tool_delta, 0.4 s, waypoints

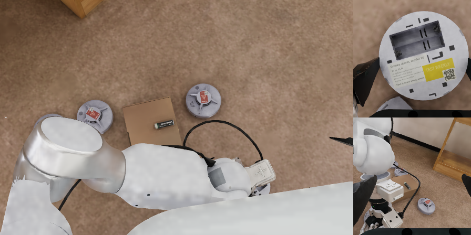R 264 827 172, -89 18 43, 38 -25 89, 97. L 187 1165 180, 29 95 11, 35 0 -94, 97. Camera 1192, 0 95 30, 100 0 0

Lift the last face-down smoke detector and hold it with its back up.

R500500500500500500501 L516500454500500500459
